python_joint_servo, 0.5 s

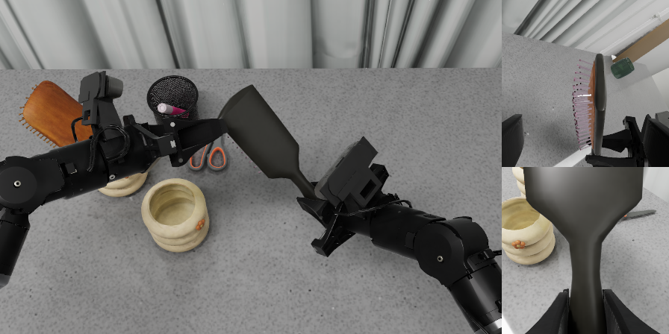R joints 22 74 -69 33 44 -46, 312 -86 201, 51 62 -60, 78 -62 2, 23. L joints -14 81 -88 -58 51 9, 352 72 311, 51 -80 -32, -41 -55 72, 81. Camera -1 -4 861, 48 1 -88, 0 -100 -1
right.servo_j([0.390, 1.285, -1.198, 0.578, 0.766, -0.811])
right.gripper.move(0.023)
left.servo_j([-0.250, 1.412, -1.529, -1.010, 0.885, 0.164])
left.gripper.move(0.081)

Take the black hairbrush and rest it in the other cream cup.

right.servo_j([0.387, 1.292, -1.199, 0.648, 0.715, -0.842])
right.gripper.move(0.000)
left.servo_j([-0.269, 1.388, -1.533, -1.039, 0.874, 0.161])
left.gripper.move(0.080)
